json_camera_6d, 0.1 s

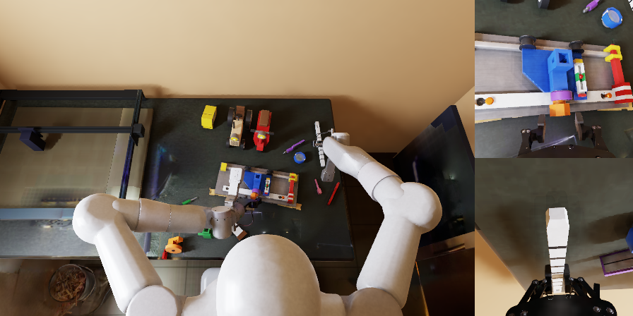R 347 -62 1306, 0 -8 100, -100 2 0, 14. L 52 154 1171, 38 -16 91, 92 2 -39, 41. Camera 1191, 0 -42 -91
{"right": {"position": [0.347, -0.062, 1.306], "rotation": [0.020, 0.997, 0.079, -1.000, 0.020, 0.004], "gripper": 0.014}, "left": {"position": [0.052, 0.154, 1.171], "rotation": [-0.043, -0.987, -0.156, 0.923, 0.021, -0.385], "gripper": 0.041}}

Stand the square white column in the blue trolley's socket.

{"right": {"position": [0.346, -0.074, 1.293], "rotation": [0.013, 0.995, 0.095, -1.000, 0.013, -0.002], "gripper": 0.000}, "left": {"position": [0.052, 0.154, 1.171], "rotation": [-0.043, -0.987, -0.156, 0.923, 0.021, -0.385], "gripper": 0.042}}
